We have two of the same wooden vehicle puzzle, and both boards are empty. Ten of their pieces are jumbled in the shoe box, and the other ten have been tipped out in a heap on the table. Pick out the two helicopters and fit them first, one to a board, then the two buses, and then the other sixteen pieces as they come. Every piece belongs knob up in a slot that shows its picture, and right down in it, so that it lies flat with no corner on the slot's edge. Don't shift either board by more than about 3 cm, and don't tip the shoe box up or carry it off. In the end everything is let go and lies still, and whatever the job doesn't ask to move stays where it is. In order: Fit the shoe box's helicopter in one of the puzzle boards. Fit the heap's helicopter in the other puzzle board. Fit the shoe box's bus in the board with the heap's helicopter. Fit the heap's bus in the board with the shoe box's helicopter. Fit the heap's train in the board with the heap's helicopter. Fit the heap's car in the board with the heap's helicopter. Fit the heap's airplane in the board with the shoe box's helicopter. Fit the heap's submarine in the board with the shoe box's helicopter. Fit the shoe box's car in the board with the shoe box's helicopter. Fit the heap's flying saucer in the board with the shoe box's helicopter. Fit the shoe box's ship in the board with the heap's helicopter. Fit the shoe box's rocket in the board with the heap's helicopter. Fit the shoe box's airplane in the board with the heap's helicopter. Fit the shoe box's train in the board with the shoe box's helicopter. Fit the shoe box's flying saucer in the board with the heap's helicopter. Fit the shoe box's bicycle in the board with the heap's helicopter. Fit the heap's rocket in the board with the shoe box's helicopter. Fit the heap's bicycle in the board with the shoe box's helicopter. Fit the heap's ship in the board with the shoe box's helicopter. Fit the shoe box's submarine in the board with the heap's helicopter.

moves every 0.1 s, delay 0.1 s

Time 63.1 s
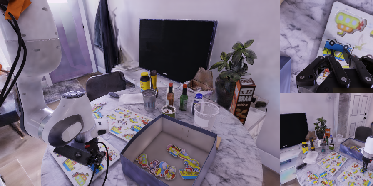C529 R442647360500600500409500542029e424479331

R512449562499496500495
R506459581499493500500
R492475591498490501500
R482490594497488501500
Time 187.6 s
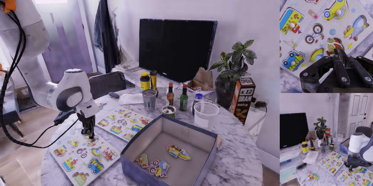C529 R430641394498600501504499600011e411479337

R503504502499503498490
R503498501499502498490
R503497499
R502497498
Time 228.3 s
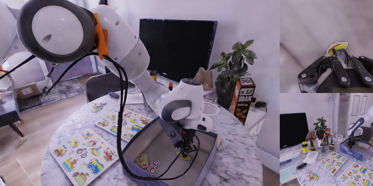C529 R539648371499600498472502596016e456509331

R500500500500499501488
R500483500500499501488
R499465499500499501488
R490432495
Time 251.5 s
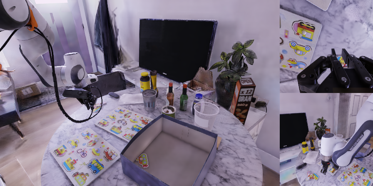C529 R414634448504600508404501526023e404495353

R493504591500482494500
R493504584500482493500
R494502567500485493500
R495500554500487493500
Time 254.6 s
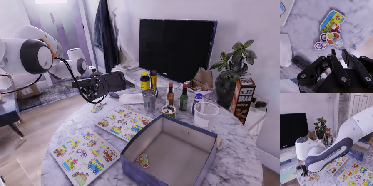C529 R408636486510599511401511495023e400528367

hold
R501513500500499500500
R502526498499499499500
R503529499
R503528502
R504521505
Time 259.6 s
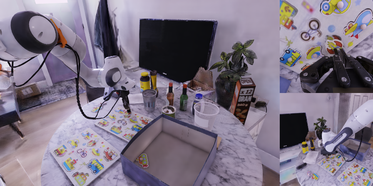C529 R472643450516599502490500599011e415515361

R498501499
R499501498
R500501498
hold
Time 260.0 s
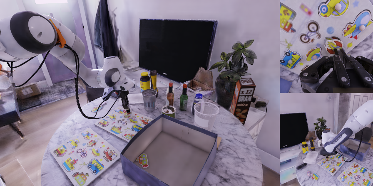C529 R471643451516599501492500600011e414515361

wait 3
R499502498
R498505498
R498507498
R498508498
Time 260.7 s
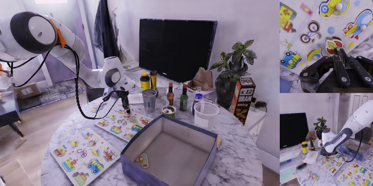C529 R472644450516599501492500600011e414515362

R499508499
R499507500
R499505502
R499504503
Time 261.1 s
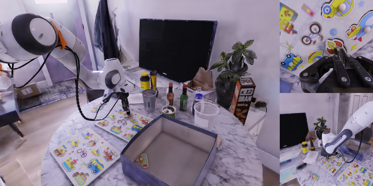C529 R471646449516599500492501600011e414516362

R499503503
R500503504
R500503504
R500504504
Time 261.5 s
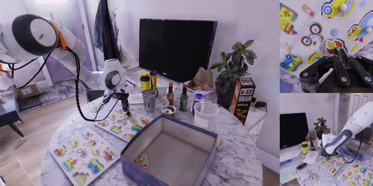C529 R471647449516599500492501600011e414516362

R500504504
R500504504
R500503505
R500503505
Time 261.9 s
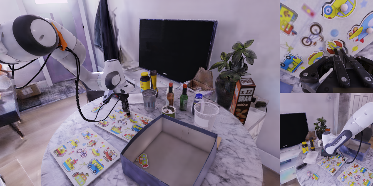C529 R471647449516599500492501600011e414517362

R500503504
R499503503
R499503502
R499503502
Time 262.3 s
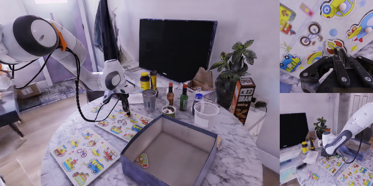C529 R471647449516599501492500600011e414517362

R499503501
R499502501
hold
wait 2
R500500499500500501519
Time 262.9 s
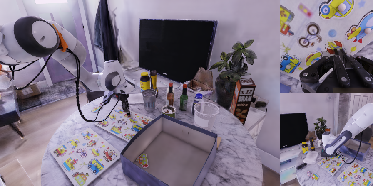C529 R471648450516599501492500600011e414518362

R500499499500500501519
R498484499500500501518
R497467498500499500510
R494452503499496500494
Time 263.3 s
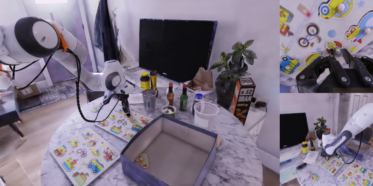C529 R471648450516599502492499600029e415517362

R491440506499494501493
R474448518497480501495
R459462530496467501500
R442481541495453500500
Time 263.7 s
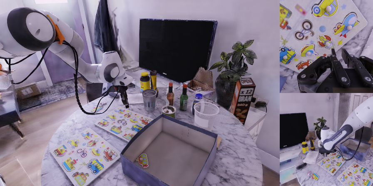C529 R468635457515599506484496599023e414513361

R434496548495445499500
R433505551496440497500
R436510554498438496500
R439511551499438494500
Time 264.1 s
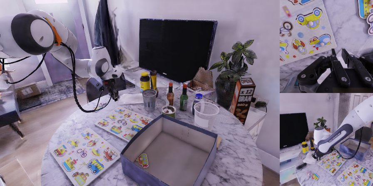C529 R446633472509599512436496577023e411515362

R441511548500438493500
R448508538500445492500
R455505530500451492500
R469502519500463493500
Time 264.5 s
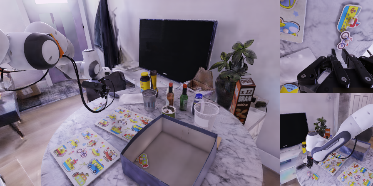C529 R426637486504598519405498530023e409525365

R478499511500471493500
R489498505499481494500
R496497501498488495500
R500497500498492496500
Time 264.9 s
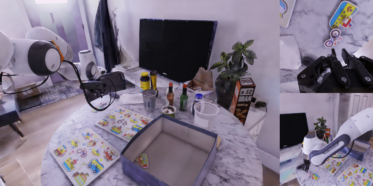C529 R418637490502598522400500506023e408529366

R501497499498494496500
R501498498498495496500
R501498497498495496500
R500498497498496497500
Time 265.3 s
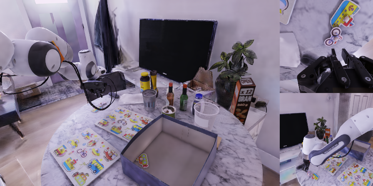C529 R418637491502598522400502503023e408529366

R499498498498497498500
R499498498
R499498499
hold
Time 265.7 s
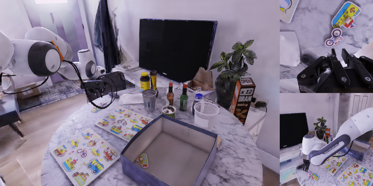C529 R418637490503598520400504499023e407529366

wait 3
R501512497
R502525495
R502528496
R502527499
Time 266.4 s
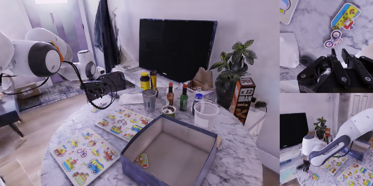C529 R418639489503598519400504499023e407530366

R502519503
R502511506503500500500
R503509507504500500500
R503510507504500500500
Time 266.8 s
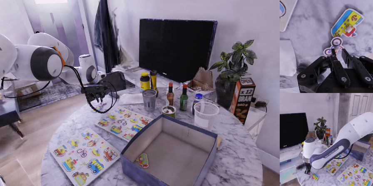C529 R418645487503599517400503499023e407533367

R502511506504500500500
R503512505503500500500
R503510505503500499500
R503507505504500499500
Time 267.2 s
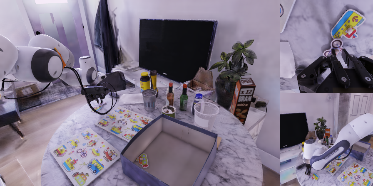C529 R418647487503599517400503499023e407534367

R503504506504500499500
R502503506504500500500
R502503505503500500500
R502503505503500500500
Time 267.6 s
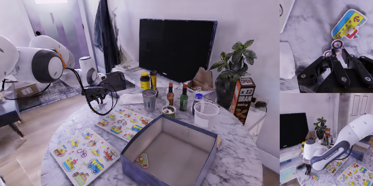C529 R418648487503598518400503499023e407535367

R502503504
R501502502
hold
hold
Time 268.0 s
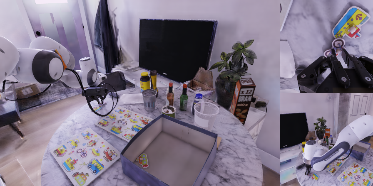C529 R418649488503598520400504499023e407536367

R500499500500500500477
R500499500500500500477
R500499500500500500480
R500499499500500500488
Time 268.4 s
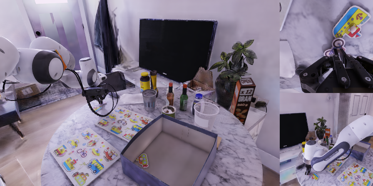C529 R418649488503598520400504499012e407536367

R499484497500500500488
R499469494500500500488
R501447485499504500490
R502430474498507501490
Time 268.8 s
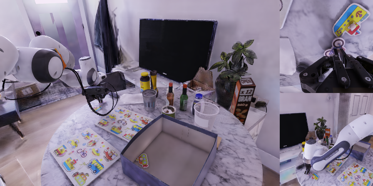C529 R418645489504598522400504499012e407533367

R513437450496519501490
R522450428495531502490
R535475413494543503490
R542492407495552503490
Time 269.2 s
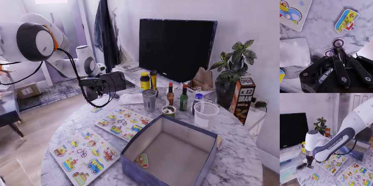C529 R424629482508598520401504515012e408515363

R545504409497557502490
R545509414499559500490
R543513420501559499490
R542515425502559498490
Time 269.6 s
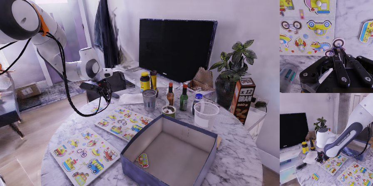C529 R442631459516598511423506564012e406502358

R542519432504558497490
R543522439506557496490
R537523454506551495490
R531524466506544495490
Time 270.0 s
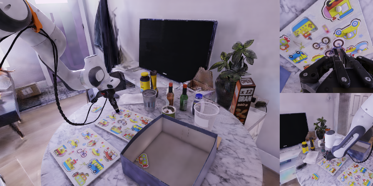C529 R458637440524597502470505595012e403500357

R517519482505534496490
R506513492504525497490
R498508498503516498490
R495504502502510499490
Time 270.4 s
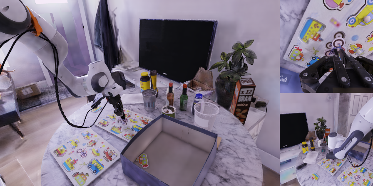C529 R466642433529596498501502600012e401503359

R495503503502506500490
R496503502501505500490
R497503501501504500490
R496503501500504500490
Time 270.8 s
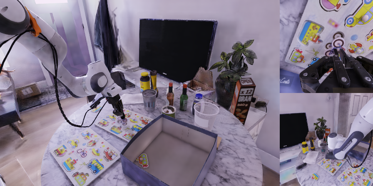C529 R465642433529596498505500600012e400504359

R496503501
R497503501
R498502500
hold
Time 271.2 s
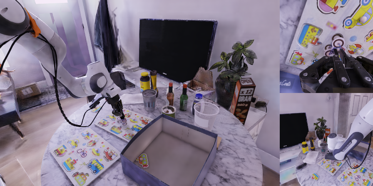C529 R464643434529596498508500600012e399505360

hold
hold
hold
hold
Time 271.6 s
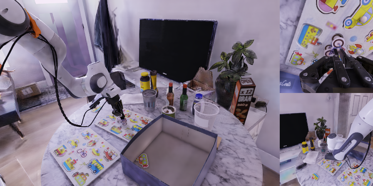C529 R465643434529596497508500600012e399505360

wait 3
R499502500
R499505500
R499508500
R499511500
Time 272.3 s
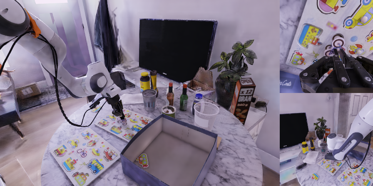C529 R465643433529596497509501600012e399505360

R499511501
R499510502
R499509503
R498508504
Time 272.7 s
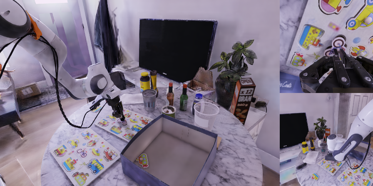C529 R465645433530595496509502600012e399507360

R498507504
R498506504
R498506504
R499506504
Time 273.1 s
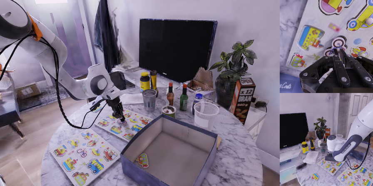C529 R465646433530595495509502600012e398507361

R499506504
R500506504
R500505504
R500504504
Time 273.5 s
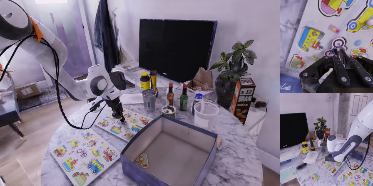C529 R464647433529595495508502600012e398508361

R500503503
R500503503
R500503503
R501503502
R501503501
R500502500
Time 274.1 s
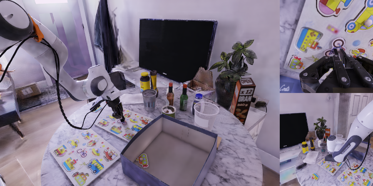C529 R464647434529596497508501600012e399508361

hold
hold
hold
R500500500500499500518
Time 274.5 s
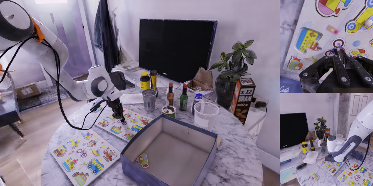C529 R464648434529596497509500600012e399509361

R500500500500499500518
R497485500500499500518
R494470499500499500510
R492454504500498500494
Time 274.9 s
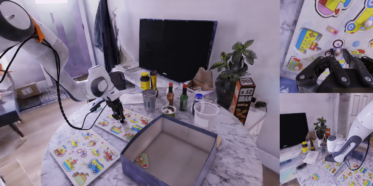C529 R464648434529596498508500600030e399508361

R490440507499497501493
R476448518496492504495
R464461528493487506500
R449480541492482508500
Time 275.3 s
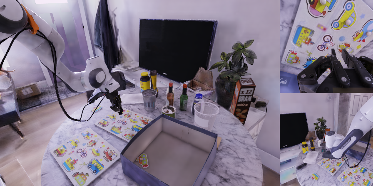C529 R461636441527596501506497600023e399503359

R440496551492478510500
R436506556492476511500
R439512558493475511500
R442514554494475510500
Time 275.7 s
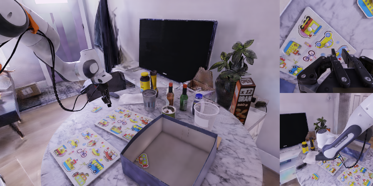C529 R440633456516599501486502599023e398505360

R442514551495475510500
R448511540496477510500
R453508532497479509500
R466504521497484507500
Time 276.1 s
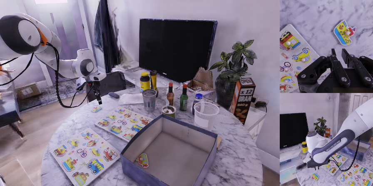C529 R422637469506600501464502593023e399516364

R476501512497488505500
R487499505497492503500
R493499501498494502500
R496498498498495502500
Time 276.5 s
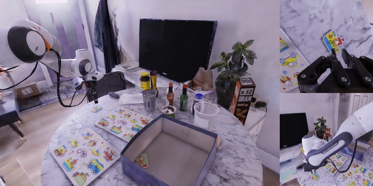C529 R415638474502600501456500590023e399521366

R497498497497496501500
R498498497497497501500
R497498497497497501500
R498498498498497501500
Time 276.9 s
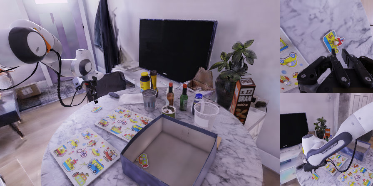C529 R415638474501600500454501589023e399522366

R499499498
hold
hold
hold
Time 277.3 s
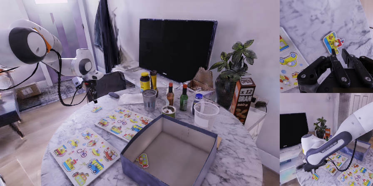C529 R414637474500600499452501588023e399522366

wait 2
R497512502
R493524504500501501500
R493527504
R494525504
R496517503
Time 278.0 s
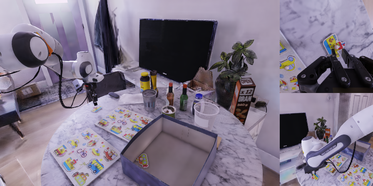C529 R413643473500600498452502588023e399526367

R497510503
R498507503
R498508503
R498508502
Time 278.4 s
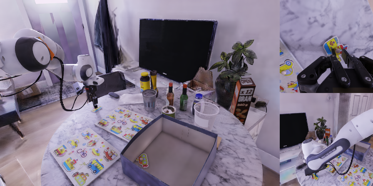C529 R413647473500600497452503588023e399529367

R498509501
R498507502
R498505502503501500500
R498503503503501500500
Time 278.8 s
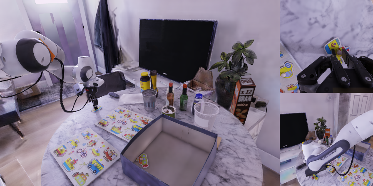C529 R412649472500600496452503588023e399530367

R498501503503501500500
R498501503
R498501503
R498501501
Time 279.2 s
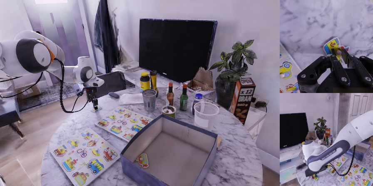C529 R412649473500600497452502588023e399530367

hold
R499499498
R500498498
R500498497500501500477
